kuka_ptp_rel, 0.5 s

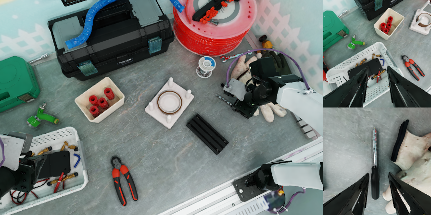R joints -15 87 47 -41 -6 -45, 265 -355 24, 17 6 -98, 51 -86 3, 43. L joints 9 77 73 -59 23 38, 317 290 201, 47 -33 -82, -57 -82 0, 40. Camera 142 11 753, 29 -13 -95, -39 -92 0

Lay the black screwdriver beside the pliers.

R: PTP_REL {A1 -0.11, A2 0.93, A3 -0.40, A4 0.25, A5 -0.04, A6 -0.07}
R: GRIP(42.0)
L: GRIP(40.2)
